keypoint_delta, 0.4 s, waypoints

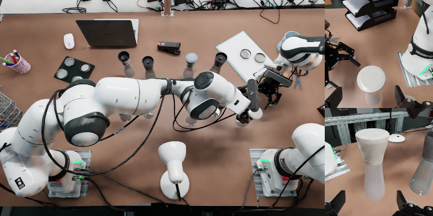R 452 937 326, -50 46 -74, -83 0 56, 89. L 368 822 265, 71 70 -6, -9 0 -100, 89. Camera 1044, -2 95 32, 100 2 0

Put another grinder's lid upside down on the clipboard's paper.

R467530451496499503504499498 L521519497501500501501500501
